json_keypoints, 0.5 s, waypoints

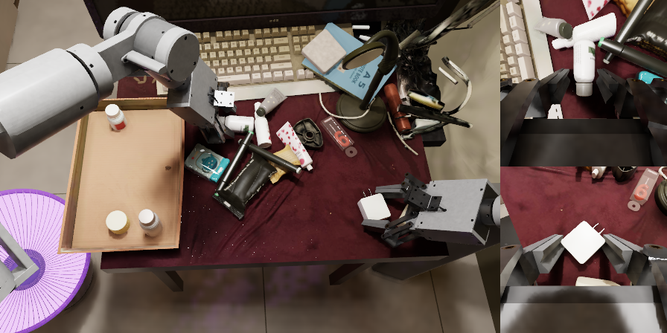R 417 -211 21, 30 49 -82, 87 -48 3, 58. L 606 59 27, 15 -36 -92, -97 11 -20, 42. Camera 193 61 756, 40 -5 -92, -5 -100 4
{"right": {"points": [380.9, -269.9, 118.9, 383.2, -192.2, 19.5, 451.1, -229.7, 22.1]}, "left": {"points": [587.7, 101.5, 138.0, 575.9, 62.1, 21.0, 636.6, 55.5, 33.8]}}

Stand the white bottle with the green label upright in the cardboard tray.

{"right": {"points": [381.2, -269.8, 118.5, 378.4, -189.6, 19.0, 455.4, -232.2, 21.5]}, "left": {"points": [587.8, 98.9, 138.7, 584.2, 58.7, 23.4, 629.3, 53.4, 33.1]}}
